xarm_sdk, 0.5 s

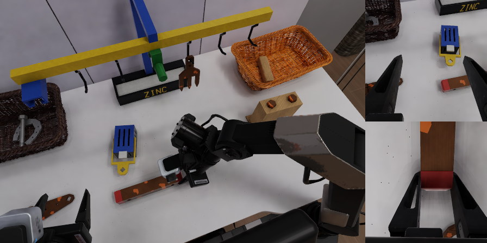R 236 5 19, 0 49 -87, 100 -3 -2, 30. L 222 226 226, 89 -19 -42, -21 -98 0, 69. Camera 89 50 655, 43 -16 -89, -34 -94 0
right.set_servo_cartesian([235.6, 5.4, 18.8, -178.8, -29.6, 87.6])
right.set_gripper_position(261)
left.set_servo_cartesian([222.1, 225.8, 226.4, -179.6, -65.2, -12.7])
left.set_gripper_position(608)

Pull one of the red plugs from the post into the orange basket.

right.set_servo_cartesian([227.4, -16.0, 113.3, -165.8, -44.4, 72.8])
right.set_gripper_position(0)
left.set_servo_cartesian([230.3, 170.5, 233.1, -225.0, -63.7, 25.8])
left.set_gripper_position(614)
